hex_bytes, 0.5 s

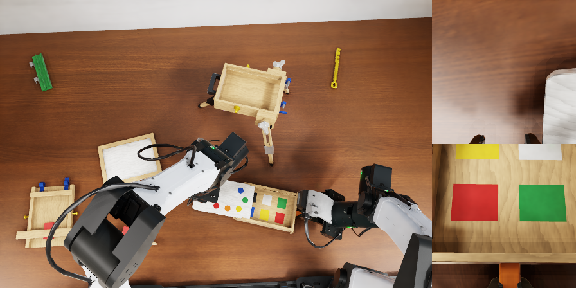R 215 877 162, -64 76 14, 22 0 98, 9. L -63 870 221, -29 95 9, 94 30 -18, 20. Camera 896, 0 93 37, 100 0 0

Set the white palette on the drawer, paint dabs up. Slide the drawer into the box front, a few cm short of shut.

8028017FE800800800FFF83368188563A80C7FAC56
